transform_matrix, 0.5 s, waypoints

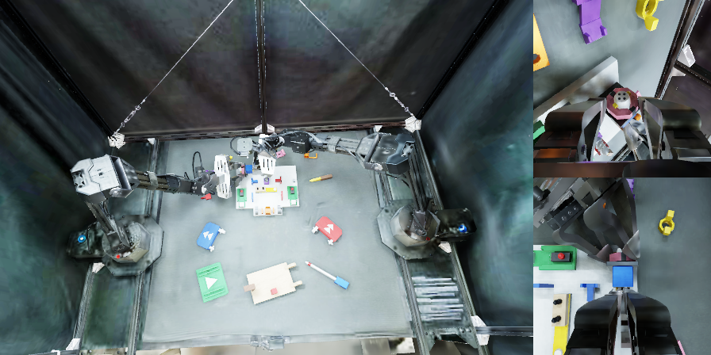R 250 42 53, 2 49 -87, 100 -1 1, 0. L 249 92 42, 59 -53 -61, 71 -3 70, 31. Camera -269 8 1036, 44 -1 -90, -5 -100 -2
right matrix: 0.007 1.000 0.017 0.250 0.874 -0.015 0.486 0.042 0.486 0.012 -0.874 0.053; gripper: 0.000
left matrix: 0.393 0.709 0.585 0.249 0.846 -0.029 -0.533 0.092 -0.361 0.704 -0.611 0.042; gripper: 0.031

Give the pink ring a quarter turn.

right matrix: 0.041 0.999 0.003 0.239 0.879 -0.037 0.475 0.025 0.475 -0.016 -0.880 0.082; gripper: 0.040
left matrix: 0.393 0.709 0.586 0.245 0.846 -0.030 -0.533 0.097 -0.360 0.705 -0.611 0.047; gripper: 0.046
